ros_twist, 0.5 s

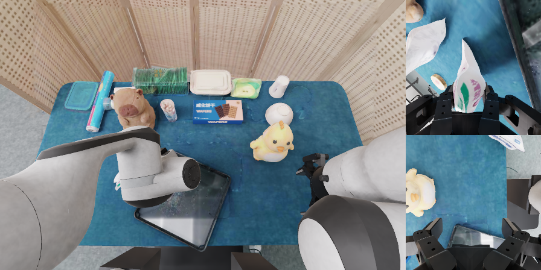R 319 -261 299, -4 -1 -100, -100 4 4, 85. L 376 228 82, 8 69 -72, -67 -50 -55, 35. Camera 276 -25 765, 36 2 -93, 5 -100 0

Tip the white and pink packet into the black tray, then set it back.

right_twist: {linear: {x: 0.000, y: 0.000, z: 0.000}, angular: {x: 0.00, y: 0.00, z: 0.00}}
right_gripper: {position: 0.085}
left_twist: {linear: {x: 0.000, y: 0.000, z: 0.000}, angular: {x: 0.00, y: 0.00, z: 0.00}}
left_gripper: {position: 0.000}
